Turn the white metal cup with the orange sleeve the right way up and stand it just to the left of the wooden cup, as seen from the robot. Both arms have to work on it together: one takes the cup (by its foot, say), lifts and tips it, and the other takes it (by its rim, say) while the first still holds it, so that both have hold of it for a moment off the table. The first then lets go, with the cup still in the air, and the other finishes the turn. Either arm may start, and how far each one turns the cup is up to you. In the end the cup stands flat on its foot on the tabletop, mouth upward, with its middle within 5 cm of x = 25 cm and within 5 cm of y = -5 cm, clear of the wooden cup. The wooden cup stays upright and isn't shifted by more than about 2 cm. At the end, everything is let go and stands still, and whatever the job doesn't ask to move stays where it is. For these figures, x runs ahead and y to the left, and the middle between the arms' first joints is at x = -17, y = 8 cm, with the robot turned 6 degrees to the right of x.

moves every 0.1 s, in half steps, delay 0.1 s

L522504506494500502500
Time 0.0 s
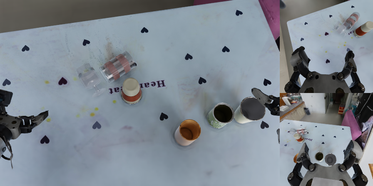C570 R589643316468524592594497534121e588673196 L415676305523558578597496475121e424666187

L543506511488502503500
L567502517486504503500
L573504519484504505500
L579504520484504505500e489494545
L579504522484504505500e482490549
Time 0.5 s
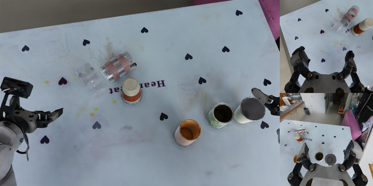C570 R589643316468524592594497534121e588673196 L427678308521569570597495475120e425667194

L575508520483506507500
L577506520484506505500
L577504520482504503500e495484566
L577504522482504505500e491478568
L571506519483506507500
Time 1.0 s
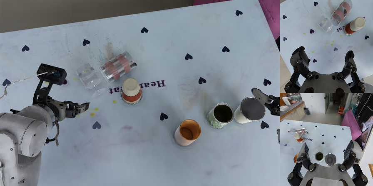C570 R589643316468524592594497534121e588673196 L447680312519581555596495474120e422662210

L575508520484504505500
L571510519481504507500e442430586
L565508519481506509500e457424591
L563508523483504511500
L564512523483504509500
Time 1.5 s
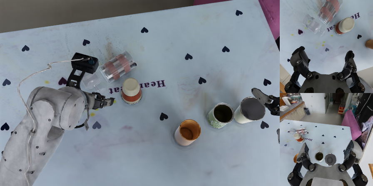C570 R589643316468524592594497534121e588673196 L465683316518590541596494472120e416650229

L569514519483504507500
L565516519488502505500
L557516516492502503500e533466549
L547516512494502504500e523468538
L531510514
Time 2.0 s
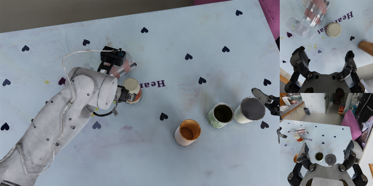C570 R589643316468524592594497534121e588673196 L480687320515594531595494471120e423641243

L531508508498500502500
L526510506
L520508505e503474518
L514508505e495470520
L503504508
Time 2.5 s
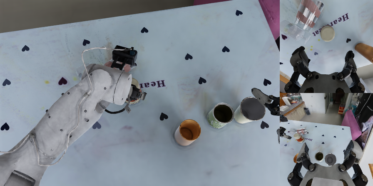C570 R589643316468524592594497534121e588673196 L487689321516594529595493471120e427638247

L508506505
L514506503
L514506503e503478514
L508504503e497478512
L496500506
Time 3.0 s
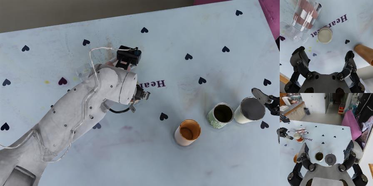C570 R589643316468524592594497534121e588673196 L489691322515594530595494471120e427634250

L496500502
hold
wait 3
L502512506
L503524510
L505544512498502500479
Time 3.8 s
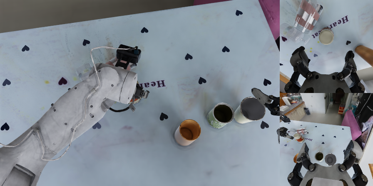C570 R589643316468524592594497534121e588673196 L489692324515594530596494471120e428633250

L505556514498502500479e524504504
L505560516498500500487e526504504
L503556518
L503540512
L502530504
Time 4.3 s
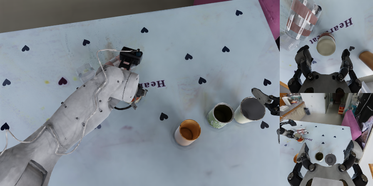C570 R589643316468524592594497534121e588673196 L490704328515594530595494470100e433635251

L502516502498500500460
L502508498498500500460
L502504496498500500460
L502502496500500500460
L502502496500500500460
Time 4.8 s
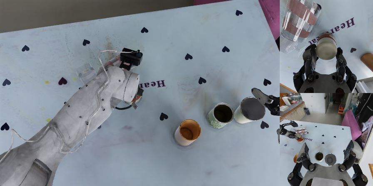C570 R589643316468524592594497534121e588673196 L490706329515594530595494471062e435636251

L500502498500500500460
L498502500500500500460
R490502499496498506500 L498480500
R480506499491496511500 L498456500
R464510501484492521500 L504446504499496484490
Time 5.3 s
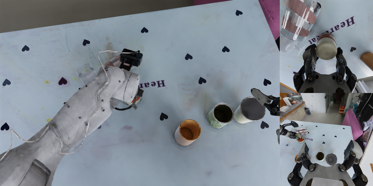C570 R588643316467526591594500534121e588673197 L490705328515595529595494470062e434636251

R454512501478488526500 L508450507498492468490
R450512500478488528500 L500460504499490462490
R452512500478488528500 L500462500499490462490
R450514500478488528500e523492514 L502460498499490462490
R452512502478488528500e531490510 L502460500499490462490
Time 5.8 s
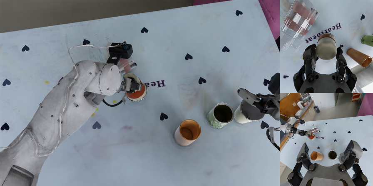C570 R577648316451532581587530540121e588673202 L491694328538588529592467477062e425637247

R452516498478488526500 L502462498499490462490
R452516498478488526500 L500462496499490462490
R450514500478488528500e519492513 L503462492499490462490
R450512500478488528500e527488512 L503462492499490462490
R452518498476488526500 L503462490497490462490
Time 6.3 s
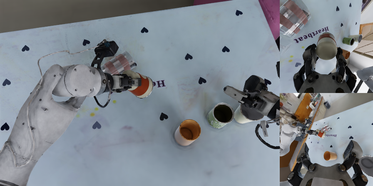C570 R563653317434532568569561539121e592671206 L493684326565569532575435486062e419644238

R450516500476488528500 L503464490497490462490
R450514500478488528500e509494517 L503464488499490462490
R450512500478488528500e515492513 L503466486499490462490
R452518498476488526500 L503466484499490462490
R452516498476488528500 L503468482499490462490
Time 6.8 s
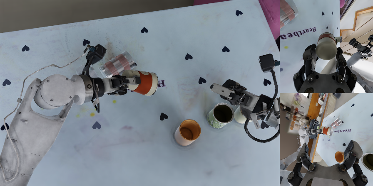C570 R552658317421527555549581531121e594670209 L494676323581547536552415492062e417651229

R450514498476488528500 L505468480497490462490
R450512500478488528500e499498516 L508468479497492462490
R448512500478488530500e503496514 L508468479499492462490
R456518499478488524500 L505472480499490464490e525534454
R470512500485492515500 L503484486498494476490e522524468
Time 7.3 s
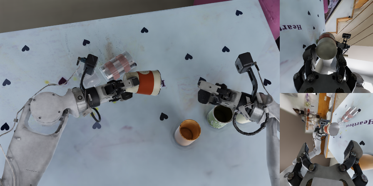C570 R539662316410515542524596517121e591670213 L496668318589519542522402497062e419658219

R476506500489494513500 L503484490499494480490
R476504500489494515500e504498506 L501480492499494482490
R476506500489494515500e508496507 L503484490499496482490
R482508499491496509500 L503484492499496486490
R486506499493498508500 L500488494499496488490
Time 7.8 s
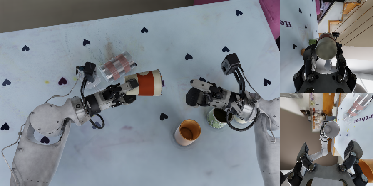C570 R532665316407507536510599508121e590670215 L497665316589504546505400499062e423663212

R484504501493496508500 L500488494501498488490
R484504501493496508500e506496506 L500488496501498488490
R484502499493496510500e508496507 L502488496499498488490
R488506499494496506500 L500490496501498492490
R494504500 L500494498
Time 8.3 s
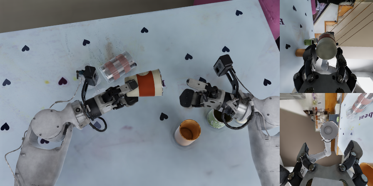C570 R528666316406502533503600502121e590670216 L497663314588496547496400500062e425664209

L500494500
L500494502
L500494502
L500494502
L500494500
L500496500
hold
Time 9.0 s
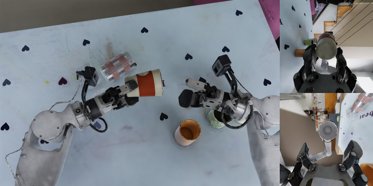C570 R528666316405502533503600501121e589670217 L498662314588495548495400499062e425665209

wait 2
R488500505
R475500508
R459500513
R453502517
R463500511
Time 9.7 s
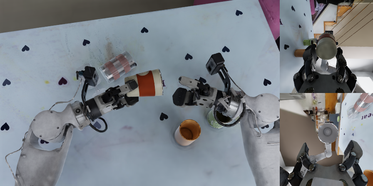C570 R522666317405502532502600501121e587670219 L498662314588495548495400499062e425665209

R471500510
R473502510
R473502510
R479502509500502500500
R483500507
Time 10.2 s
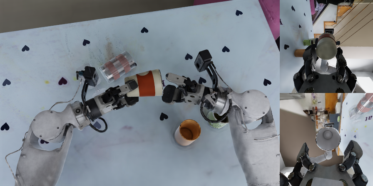C570 R515666320405502532502600501121e583670221 L498662314588495548495400499062e425665209

R486502505
R486500505
R485502507
R486502505
R492502503
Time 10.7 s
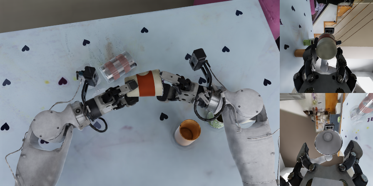C570 R511666321406502533502600501121e581670222 L498662314588495548495400499062e425665209

R498500504500500500460
R500502504500502500460
R500502502502502500460
R500500500502500500460
R500498498502500500460
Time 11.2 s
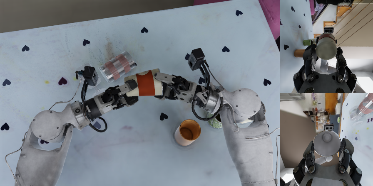C570 R510666321406502534502600501084e580670223 L497662314588495548494400499061e425665209

R500498498500500500460
R500498500500500500460
hold
hold
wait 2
L500502500498500500539
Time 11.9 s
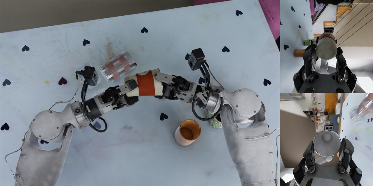C570 R510666321406502534502600501084e580670223 L497662314588495548494400499061e425665209

L500502500498500500539
L500500500500500500533
L500496500502500498513
hold
hold
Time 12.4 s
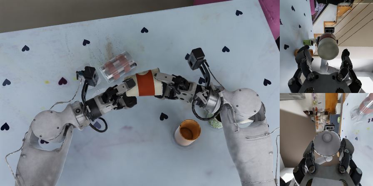C570 R510666321406501533502600501084e580670223 L498662314588495548494400500099e425665208

hold
hold
L482500493500500500521
L469500484500500500521
R502506496503498492490 L448500476500498502513
R502510494505498486490 L438500469
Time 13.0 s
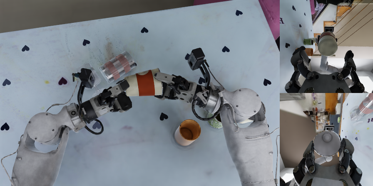C570 R510667321406503533504600501084e581670223 L492662311588495548494400500119e422664205

R502506494505498488490 L450502476
R503508492505498480490 L450502474
R505516490508498471490 L442498468
R505510492508498477490 L450502476
R505512490508496475490 L455502479
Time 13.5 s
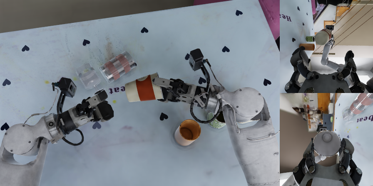C570 R511669319407517532520598506084e585669223 L480662305588495548494400500119e416663198

R507520486510496467490 L452498474
R507518484513494463490 L455500481
R507520484513494463490 L471500486e497500486
R507520486513496463490 L488500493e504502494
R507522486513496463490 L496500500
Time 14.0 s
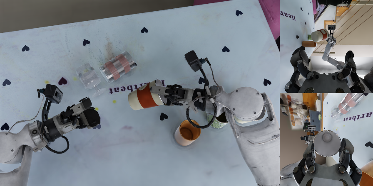C570 R514674316414541531547587515084e592666225 L471662300588495548495400500119e413662193

R505520488513494463490
R505520488511494463490
R505520490511494463490
R505522490513494463490
R505522492513496463490
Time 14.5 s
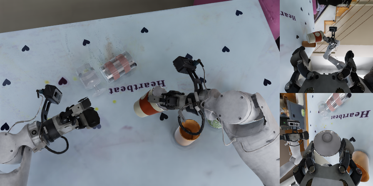C570 R516680314433566534574562525084e597661230 L471662300587495548495400500119e413662193

R505522490513496463490
R505522492513494463490
R502522494511494463490
R502522496511494463490
R502522496513494463490
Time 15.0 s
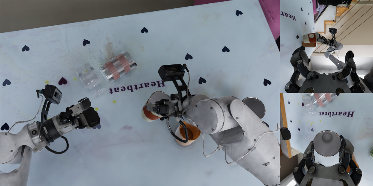C570 R518685312457582538589532532084e598656237 L471662300587495548495400500119e413662193

R502522496513494463490
R500522496511494463490
R500528500510496467490
R500530502510496473490
R500526498505496482490e492482523
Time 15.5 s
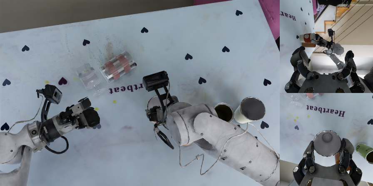C570 R518690311479587544593503537084e596652244 L471662300587495548495400500119e413662193

R500520500503498492490e499488514
R504516506
R504516504
R502514500
R500514500
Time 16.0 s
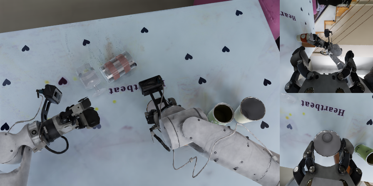C570 R518695311483587546592497538084e595650245 L471662300587495548495400500119e413662193

R498514500
R500516500
R500510500
hold
hold
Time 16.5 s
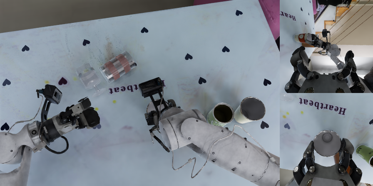C570 R518698311484587546592497538084e594652244 L471662300587495548495400500119e413662193

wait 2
R500504502
R500508502
R500512500
R500512500
R500514498
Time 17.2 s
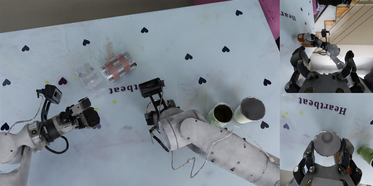C570 R517700311483587546592497538084e594652244 L471662300587495548495400500119e413662193

R500514498
R500514498
R500512500
R500500500
R500500500500500500490
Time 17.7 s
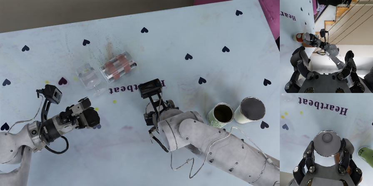C570 R517701311483587547592497539084e594653243 L471662300587495548495400500119e413662193

hold
hold
R502500500500500500521
R502500500500500500521
R502500500500500500518
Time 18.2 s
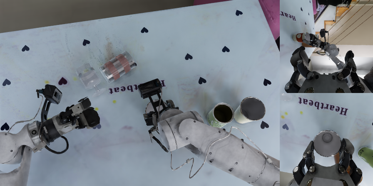C570 R517701311483587547592497539093e594653243 L471662300587495548495400500119e413662193

R500500500500500500505
hold
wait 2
R502484496
R503468490
R505442488506500502500
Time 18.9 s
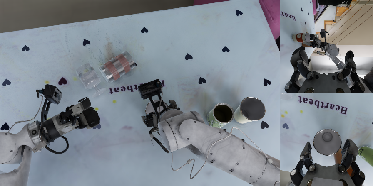C570 R517699310483587546592498539104e595652243 L471662300587495548495400500119e413662193

R507426486510500503500
R509418485516500505500
R507418484518500507500
R507436484514500505500
R505450490512500505500
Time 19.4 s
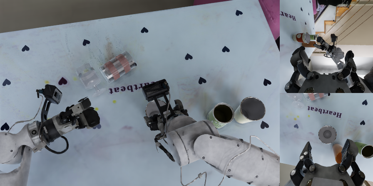C570 R519681305479581555592497538104e601648244 L471662300587495548495400500119e413662193

R504474496508500503500
R502490500
hold
hold
hold
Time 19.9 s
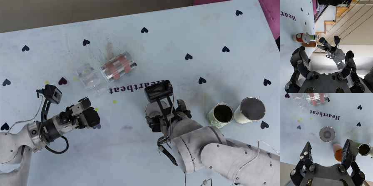C570 R520678305478579558592497538104e603647243 L471662300587495548495400500119e413662193

hold
hold
hold
hold
hold
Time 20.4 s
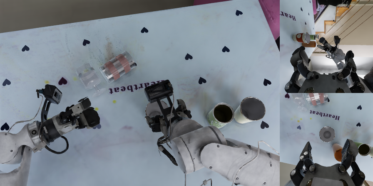C570 R520678305479579558592497538104e603647243 L471662300587495548495400500119e413662193

hold
hold
hold
hold
hold
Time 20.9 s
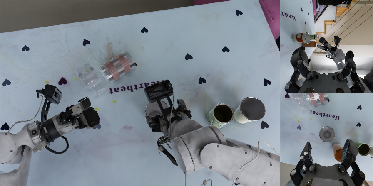C570 R520678305479579558592497538104e603647243 L471662300587495548495400500119e413662193

done
